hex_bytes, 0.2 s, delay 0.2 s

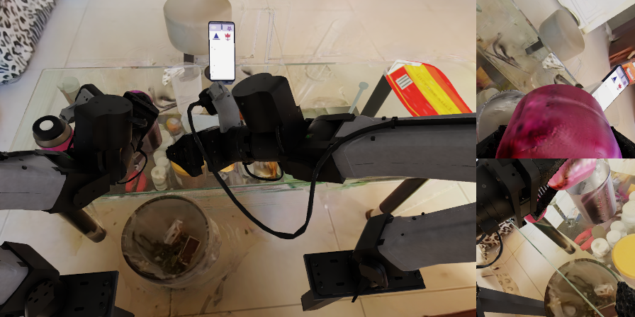R -74 418 308, -82 50 30, 55 49 68, 94. L -197 434 412, -5 33 94, 60 -74 29, 67. Camera 572, 3 83 56, 100 -3 0

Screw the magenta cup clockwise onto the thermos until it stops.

80080080080080080000A7FE8007F9800800800B86
